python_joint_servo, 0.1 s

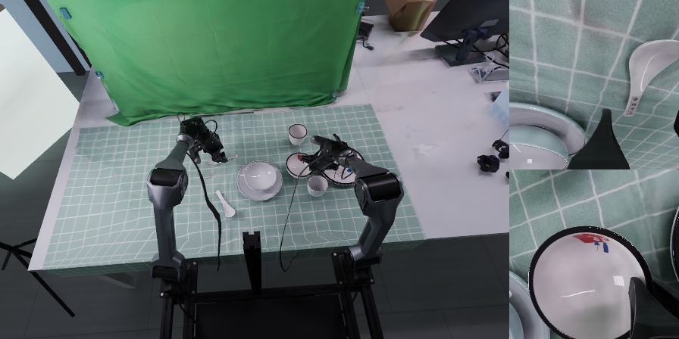R joints 7 104 -60 6 30 18, 371 -215 43, 26 15 -95, -24 -95 -21, 8. L joints -12 125 -101 -20 63 -108, 454 143 56, 9 -35 -93, 97 26 -1, 61. Camera -194 25 1022, 51 -1 -86, -6 -100 -2
right.servo_j([0.129, 1.813, -1.055, 0.107, 0.528, 0.306])
right.gripper.move(0.008)
left.servo_j([-0.208, 2.187, -1.770, -0.352, 1.102, -1.876])
left.gripper.move(0.061)

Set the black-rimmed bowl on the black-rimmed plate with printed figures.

right.servo_j([0.129, 1.808, -1.061, 0.108, 0.538, 0.305])
right.gripper.move(0.000)
left.servo_j([-0.207, 2.179, -1.758, -0.356, 1.089, -1.864])
left.gripper.move(0.062)
